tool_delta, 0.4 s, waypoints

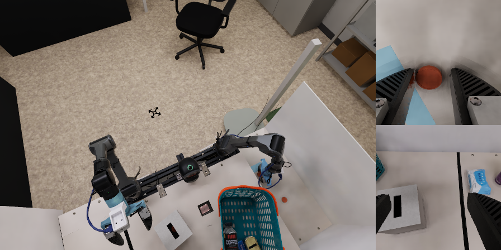R -198 861 -53, 37 62 -69, -89 1 -46, 93. L 475 1338 257, -1 100 0, 8 0 -100, 42. Camera 1352, 0 91 42, 100 0 0

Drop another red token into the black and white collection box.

R500500500500500500500 L498497502501499499479
